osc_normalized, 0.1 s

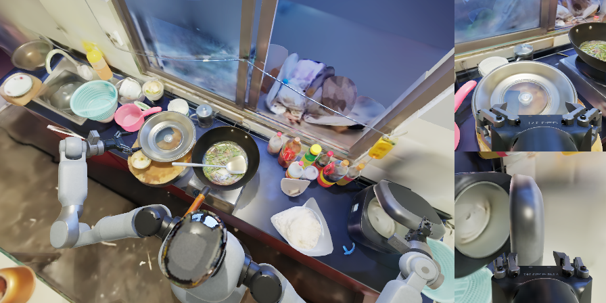R 487 -711 375, 79 -30 -54, 56 -4 83, 61. L 293 596 281, 71 -36 -60, -45 -89 1, 102. Camera 4 -78 1365, 37 19 -91, 46 -89 0

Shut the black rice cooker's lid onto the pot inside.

[-0.069, -0.003, -0.109, 0.003, -0.082, 0.000, -0.19, 0.000, 0.000, 0.000, 0.000, 0.000, 0.000, -1.00]
